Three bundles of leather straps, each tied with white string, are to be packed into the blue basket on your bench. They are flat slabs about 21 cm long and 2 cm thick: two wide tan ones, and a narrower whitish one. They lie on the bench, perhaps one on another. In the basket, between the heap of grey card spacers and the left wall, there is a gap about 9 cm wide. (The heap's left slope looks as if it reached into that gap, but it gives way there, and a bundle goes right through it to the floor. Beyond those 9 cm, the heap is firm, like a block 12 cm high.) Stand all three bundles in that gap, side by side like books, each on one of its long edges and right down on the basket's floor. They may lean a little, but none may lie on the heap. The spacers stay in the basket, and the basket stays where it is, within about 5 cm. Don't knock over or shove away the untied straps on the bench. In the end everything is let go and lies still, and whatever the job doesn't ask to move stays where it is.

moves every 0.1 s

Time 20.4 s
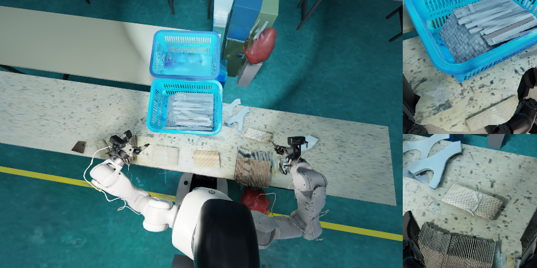C580 R612682275493557582600499509121e636689160 L413681280552527581584498446120e399722181

R500507502498496498491
R500513503497493497491
R501522506495489495494
R501528507493485493500e504478497
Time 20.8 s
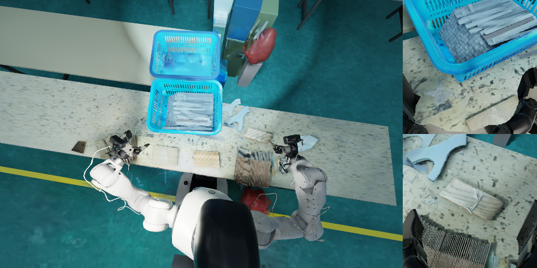C580 R611689277486562578597494523112e636687161 L413681280552527581584498446120e399722181

R503531507492485493500e503485505
R505529507493486493500
R501528509493485493500
R499528510493485494500
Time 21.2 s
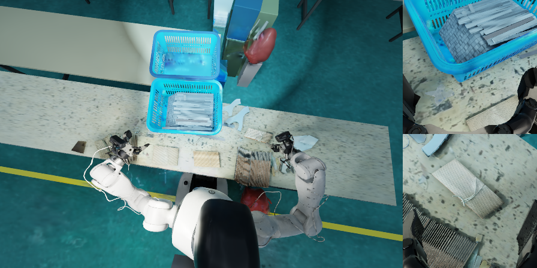C580 R613700279478571567590487542112e636688165 L413681280552527581584498446120e399722181

R499527510494485494500e495511524
R500528509494485494500e496505522
R501529508493485493500
R500529509493484493500
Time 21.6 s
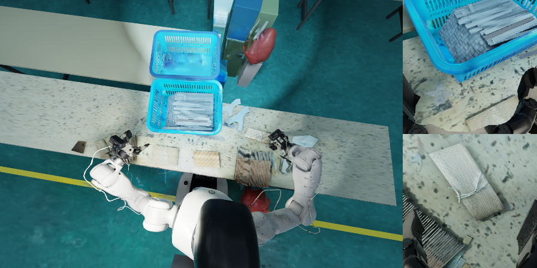C580 R613713282471580552574484565112e634692176 L413681280552527581584498446120e399722181

R499528509493484493500
R500528509493485493500e494496524
R500528509493485494500e495492523
R501527509493485493500
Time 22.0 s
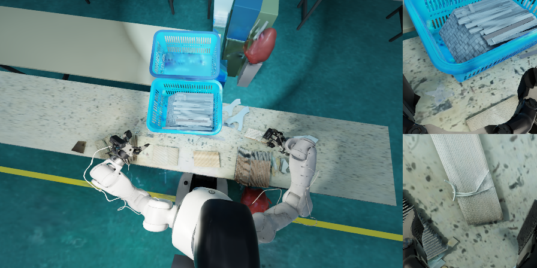C580 R613725285470588537555485582112e632691185 L413681280552527581584498446120e399722181

R499516506496491496500
R498514505497492497500
R501516505496491496500e509445504
R506518502495493493500e506425508
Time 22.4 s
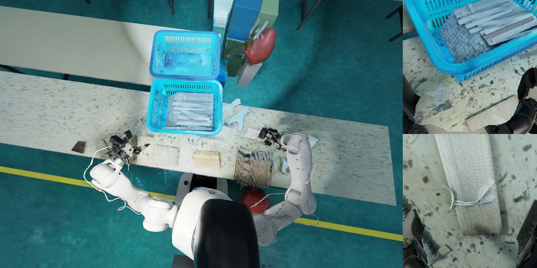C580 R610731288469590530545486588112e631683191 L413681280552527581584498446120e399722181

R511511501496494495500e499417509
R516509498497495496500e492417512
R520509498496495495500e483418518
R525508497496496494500e477426520
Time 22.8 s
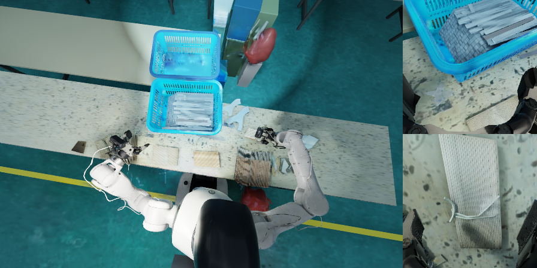C580 R606736289467591525538489592112e629665196 L413681280552527581584498446120e399722181

R529506496497497493500e475439520
R529503497497497492500e476454518
R522503499498497493500e479472516
R509505501498496495500
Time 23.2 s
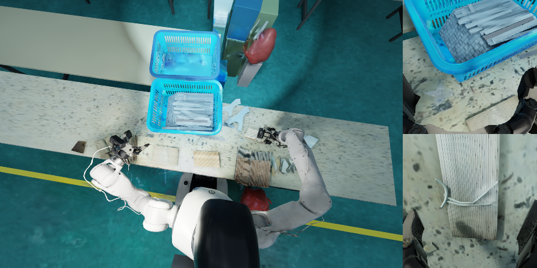C580 R613738289472594520532489594112e621650203 L413681280552527581584498446120e399722181

R503507501498497497500
R501504501
R501503499
Re495496503
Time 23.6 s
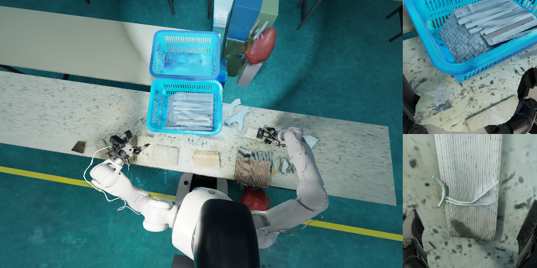C580 R613739289473595519530490595112e619648205 L413681280552527581584498446120e399722181

Re495496503
hold
hold
hold
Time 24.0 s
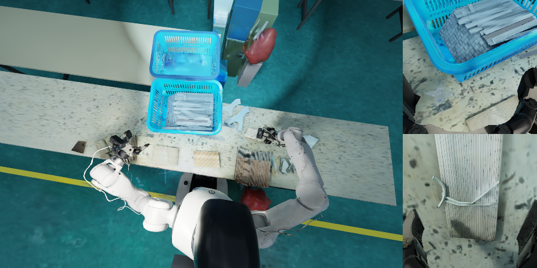C580 R613739289474595518530490595112e618647206 L413681280552527581584498446120e399722181

hold
hold
hold
hold
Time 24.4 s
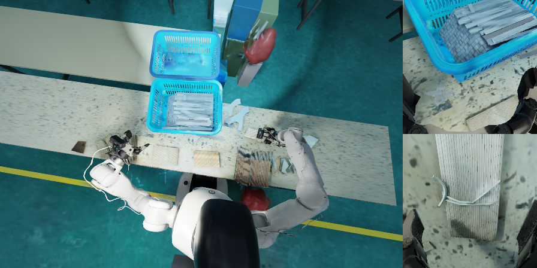C580 R613740289473595518530490595112e618648206 L413681280552527581584498446120e399722181

hold
R498505502
R497511502499500500500
R495519502497500501500
R494523504497500501500
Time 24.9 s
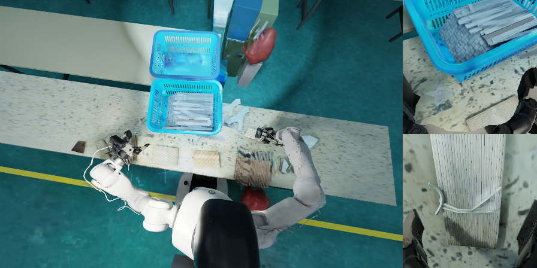C580 R613743290473595517530491595112e617649208 L413681280552527581584498446120e399722181

R494523503497500501500
R495519502e489508515
R497513501498500501500e489503512
R500510500
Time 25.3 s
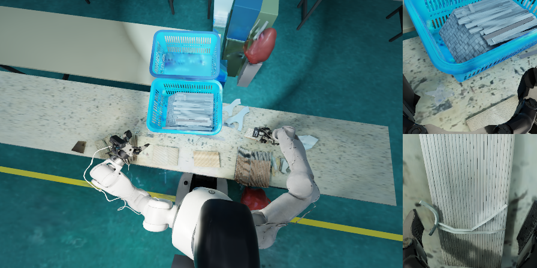C580 R610750291472595514531495595112e613653214 L413681280552527581584498446120e399722181

R501506499499500499460
R500503499499500500460
R500501499499500500460
R500501500500500500460
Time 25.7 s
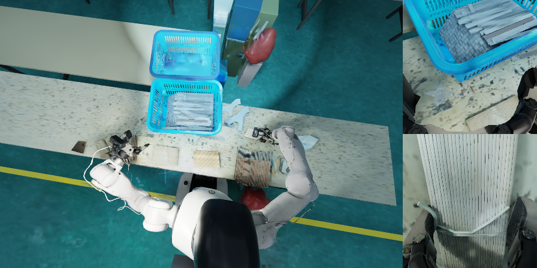C580 R610751291472595514531495595085e613654214 L413681280552527581584498446120e399722181

R500501500500500500460
R500501499500500500460
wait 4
R500494499502501499490
R499489498504502498490
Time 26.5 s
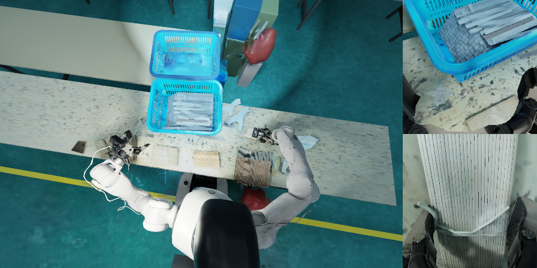C580 R610751291472595515531494595085e613653214 L413681280552527581584498446120e399722181

R498478496507503497490
R497468496510504497490
R496463496512505497490
R496462496512505497490
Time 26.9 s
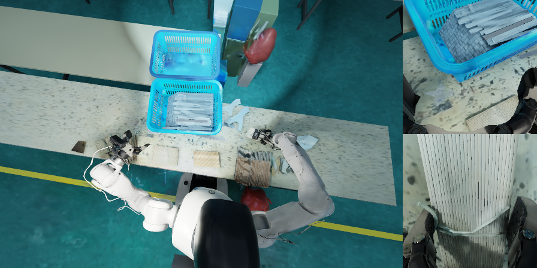C580 R609742289479594528536481591085e617642204 L413681280552527581584498446120e399722181

R497476497507503498490
R499489500503501500490
R501497501
R502498502
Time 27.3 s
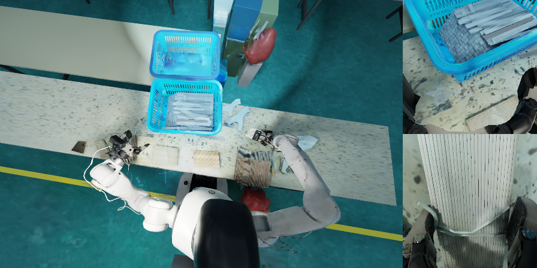C580 R608737288481592533538476589085e618638198 L413681280552527581584498446120e399722181

R501497503
R501497502
R500498502
hold
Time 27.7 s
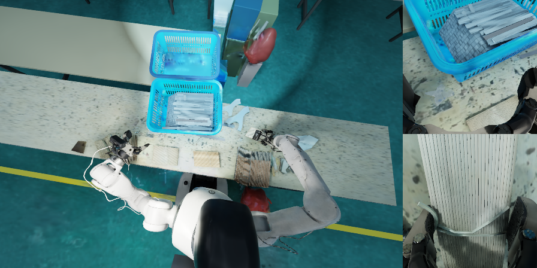C580 R609736288481592534538475589085e618638198 L413681280552527581584498446120e399722181

hold
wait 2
R493498498502498500490 L506502498499502502460
R486496496505495500490 L511503497498504503460
R475493492508492501490 L519505495496506505460e484483484
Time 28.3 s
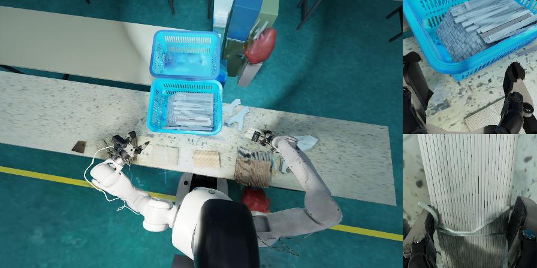C580 R605735288479590538533470590085e619637196 L416681279554530578582499443083e397720180

R468491490510490502490 L523507494495507507465e479477480
R477494492506493502490 L516508495496505505477
R477494492507493501490 L514507495497504504490
R472491492510490501490 L518506495496506505500e486480488
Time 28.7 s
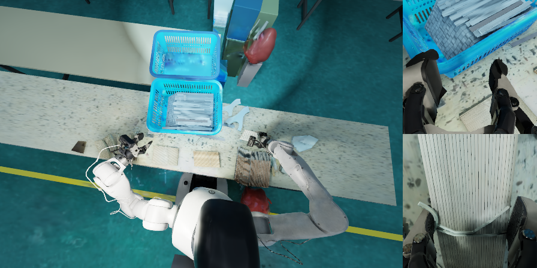C580 R594732285473585545523460589085e622637190 L423683277558537573578502437055e392714176

R471493489508491502490e512508483 L517505495497506505500e483476486
R473493491508492501490e513510484 L516508495496505505500
R468491491510490502490 L518508494496506505500
R471491492508491502490 L517506495497505505500e488481495
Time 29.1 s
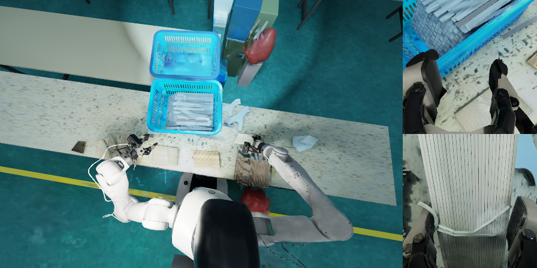C580 R583729281465579551512450586085e626639184 L430685275560544566572504431055e386707173

R472492491509492502490 L517506495496505505500e487477495
R468490491511490501490 L518507493495506506500
R470493489508491502490 L516505495497505505500
R471493491508492501490e507509494 L516506495497505504500
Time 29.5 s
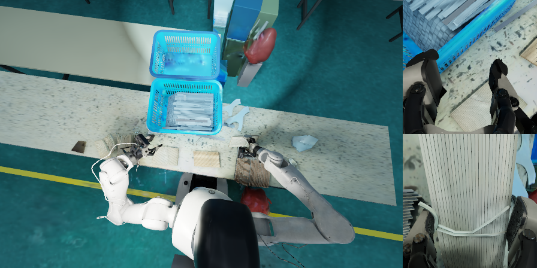C580 R571726278458571556502439579085e628641181 L436687273562551560567506426055e382700174

R468492492510492501490 L518507494496506505500e490480503
R468492491510492502490 L517506495496506505500e490478502
R469494491510493501490 L516506495497505505500
R466494491510493501490 L517506495497505505500
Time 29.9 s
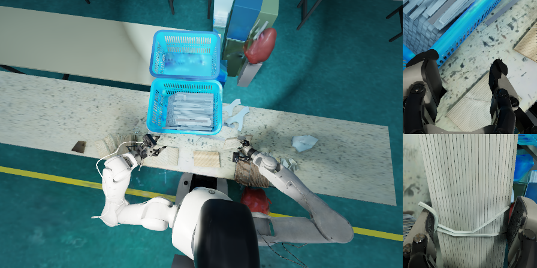C580 R559723275451561562495427569085e630644181 L443689271562558553561507421055e379693176

R465495490510493501490 L518505494496506504500
R465495490510493501490e500507510 L517505494496506504500
R463495491510494501490e499508514 L516506495497505505500
R462495491511495501490 L517507495497505505500e494478509
